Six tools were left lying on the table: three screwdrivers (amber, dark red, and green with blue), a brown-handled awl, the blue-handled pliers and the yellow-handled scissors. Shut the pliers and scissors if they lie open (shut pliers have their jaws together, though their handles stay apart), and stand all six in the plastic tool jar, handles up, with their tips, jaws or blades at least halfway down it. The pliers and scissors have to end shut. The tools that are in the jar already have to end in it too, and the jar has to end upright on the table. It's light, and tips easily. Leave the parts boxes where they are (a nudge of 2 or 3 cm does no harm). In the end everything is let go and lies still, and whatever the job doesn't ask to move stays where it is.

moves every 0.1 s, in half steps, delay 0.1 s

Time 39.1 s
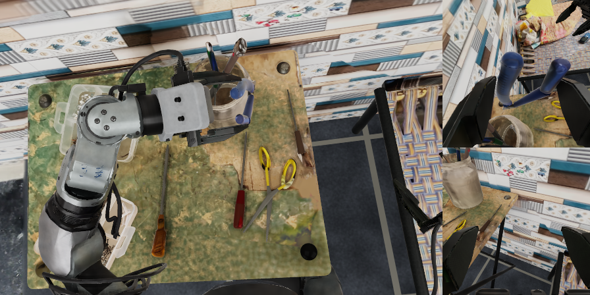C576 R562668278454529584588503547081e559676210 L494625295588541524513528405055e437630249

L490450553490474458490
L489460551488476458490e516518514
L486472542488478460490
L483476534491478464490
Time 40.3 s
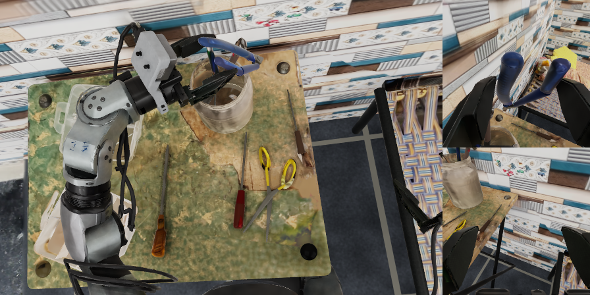C576 R562668278454529584588503547081e559676210 L488626312587514547548494413055e439639251

L502476498506500489490
L503474496507500491490
L505468495509502493490
L507466493511504493490
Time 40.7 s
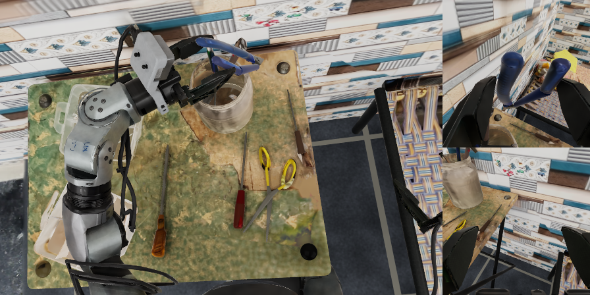C576 R562668278454529584588503547081e559676210 L487628313587512549550491414055e439641251

L505466493511504495490
L505466493511504495490
L505470495509502495490
L503474496509502495490
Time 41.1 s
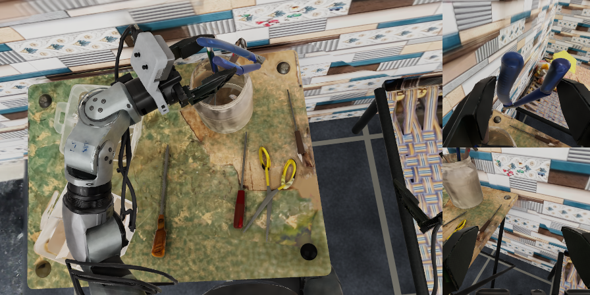C576 R562668278454529584588503547081e559676210 L488626312587511548549492413055e439641251

L503482496507502497490
L503490496
L502496498
hold
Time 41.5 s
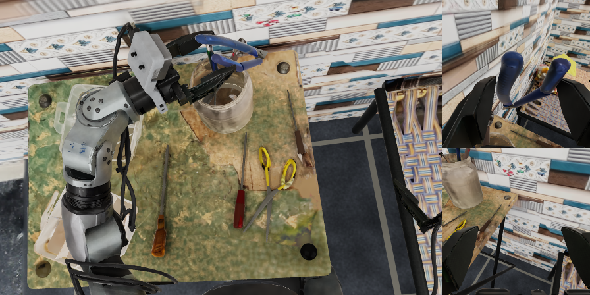C576 R562668278454529584588503547081e559676210 L488624312587508548548494413055e439640251

hold
hold
hold
L482498495487494508490
L465494491475490519490
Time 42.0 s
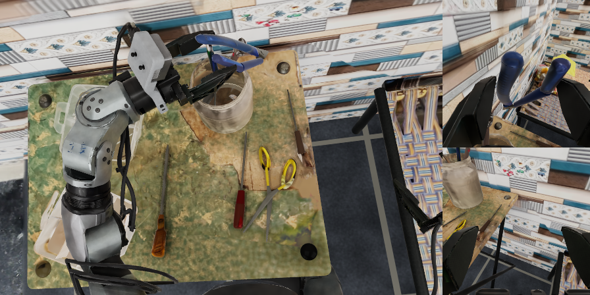C576 R562668278454529584588503547081e559676210 L488623312588508548548494413055e439639251

L451504501464486525490
L449524515458484526490
L456554524463486521490
L462576525470488514490
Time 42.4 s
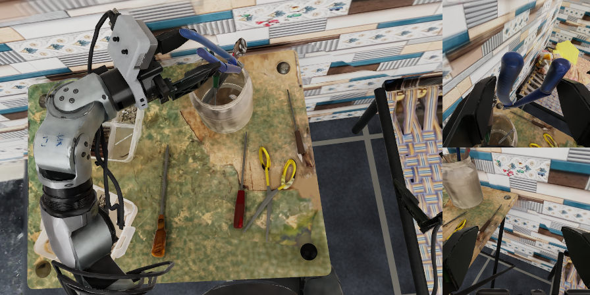C576 R562668278454529584588503547081e559676210 L482620311583526550554487417055e440629251

L475586517479492509490
L484582512485496506490
L489578508489496505490
L491570507492498503490
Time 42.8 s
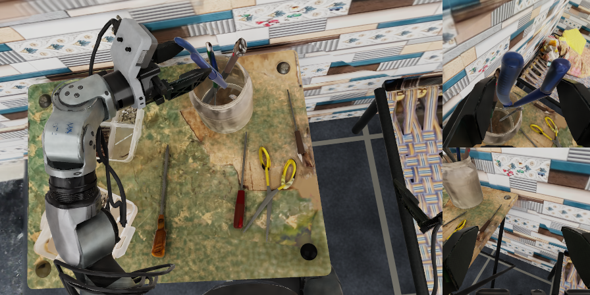C576 R562668278454529584588503547081e559676210 L478634314579536549558480421055e440632251

L491568507492498503490
L491564507492498503490
L493570507489498505490
L491576509489498505490
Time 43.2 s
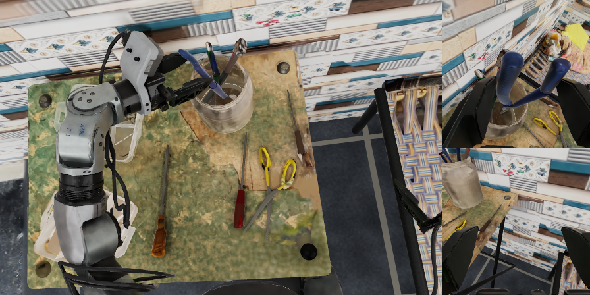C576 R562668278454529584588503547081e559676210 L477645316579539548559476423055e439637251

L489552507491498505490
L489548505493498503490
L490548503492498503490
L492550503492500503490
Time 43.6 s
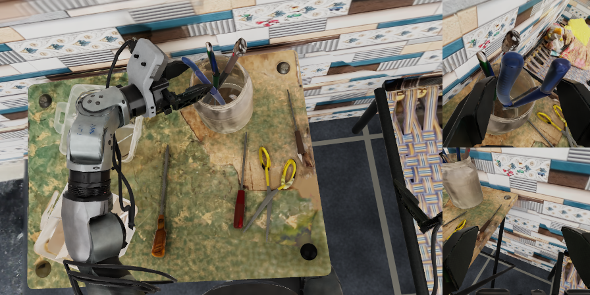C576 R562668278454529584588503547081e559676210 L476654317578542547560474424055e439640251

L493534503493500503490
L492532503495498503490
L492532501493498503490
L492534499493498503490
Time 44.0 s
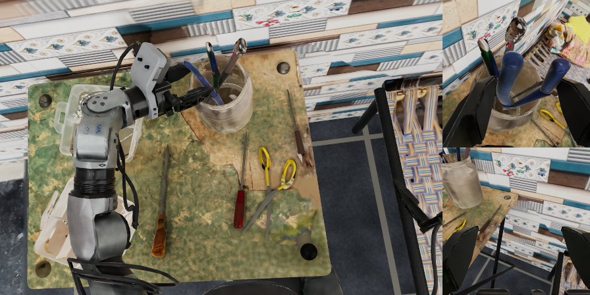C576 R562668278454529584588503547081e559676210 L475659317578543546560472425055e440642252

L494530499493498503490
L494526499495500503490
L494524501495500503490
L494524499495498503490
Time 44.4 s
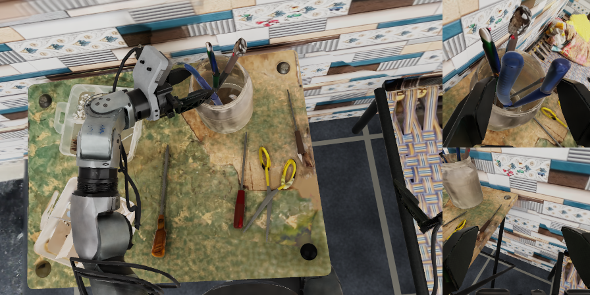C576 R562668278454529584588503547081e559676210 L475662318577544545560471425055e441643252

L494524499493498503490
L496520499
L494514499
L494510499
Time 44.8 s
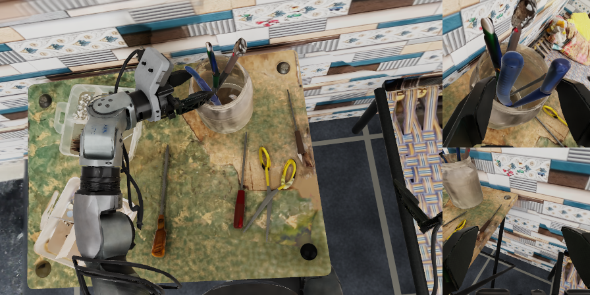C576 R562668278454529584588503547081e559676210 L475665318577545545560470426055e441644252

L496508497
L496508497
L498506498
L498506498
L496506499
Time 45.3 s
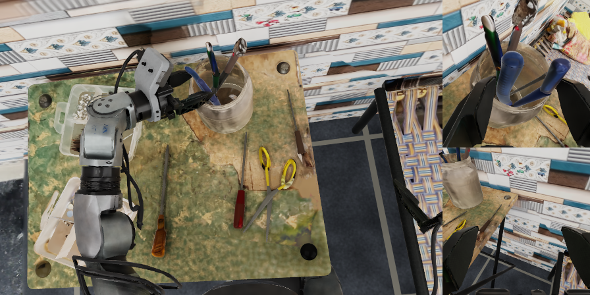C576 R562668278454529584588503547081e559676210 L474665318577546544560470426055e441644252

hold
hold
hold
hold
